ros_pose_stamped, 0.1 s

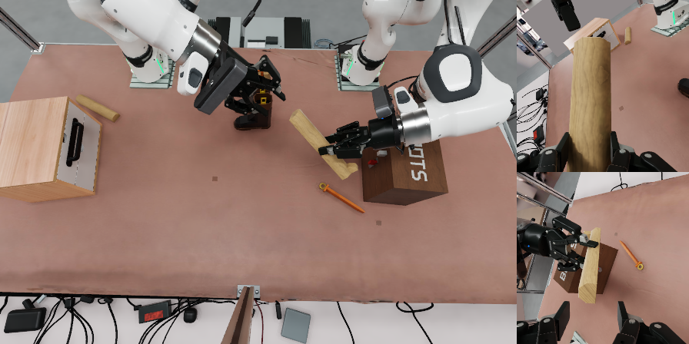R 507 62 477, 14 73 -66, 26 -67 -69, 57. L 571 203 385, 1 -86 -52, -83 28 -49, 46. Camera 836 32 936, -32 -1 -95, -2 100 0
right_pose: {position: {x: 0.5072, y: 0.0616, z: 0.4766}, orientation: {x: -0.907, y: -0.095, z: -0.116, w: 0.393}}
right_gripper: {position: 0.0566}
left_pose: {position: {x: 0.5710, y: 0.2029, z: 0.3849}, orientation: {x: 0.410, y: -0.768, z: 0.438, w: 0.225}}
left_gripper: {position: 0.0456}

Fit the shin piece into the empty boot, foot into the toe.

right_pose: {position: {x: 0.5109, y: 0.0764, z: 0.4781}, orientation: {x: -0.904, y: -0.074, z: -0.107, w: 0.408}}
right_gripper: {position: 0.0569}
left_gripper: {position: 0.0050}
